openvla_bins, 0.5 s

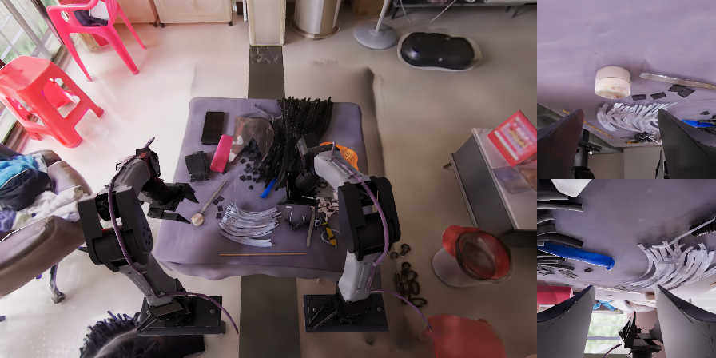R 44 51 924, -33 47 82, 0 87 -50, 57. L -251 102 906, 26 52 81, 23 -85 47, 69. Camera 886, -1 -51 -86

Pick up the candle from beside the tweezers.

128 128 128 128 128 128 164 128 134 138 128 128 128 200
